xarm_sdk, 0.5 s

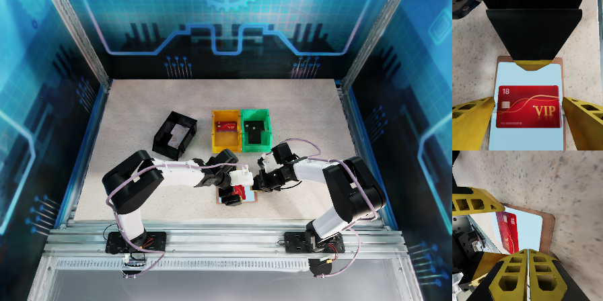R 198 -104 18, -6 69 -72, 8 -72 -69, 0. L 196 -48 21, 5 -56 -83, -100 -9 0, 91. Camera -172 2 942, 50 0 -87, 0 -100 1
right.set_servo_cartesian([197.7, -103.6, 18.0, -136.1, -0.7, 5.6])
right.set_gripper_position(0)
left.set_servo_cartesian([196.1, -48.0, 21.0, 179.8, -34.2, -84.7])
left.set_gripper_position(827)

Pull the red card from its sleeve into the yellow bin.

right.set_servo_cartesian([194.9, -121.2, -4.1, -143.0, 0.4, 4.1])
left.set_servo_cartesian([194.9, -43.9, 18.8, 179.7, -33.7, -84.3])
left.set_gripper_position(834)
